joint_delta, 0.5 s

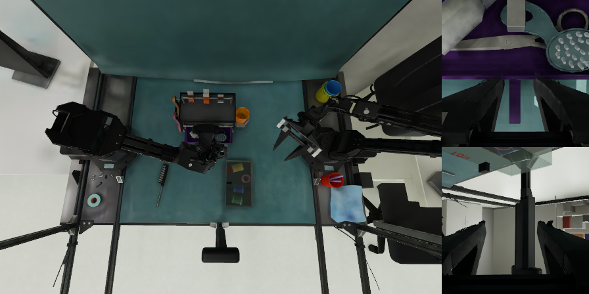R joints -28 -34 55 60 66 78, -51 -207 209, -61 55 -57, -67 -75 -2, 45. L joints -13 24 10 34 66 -120, 10 47 55, 51 -2 -86, 0 -100 2, 26. Camera -154 5 783, 21 -1 -98, 1 -100 1

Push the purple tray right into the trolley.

R500500500500500500501 L494551512652553408500
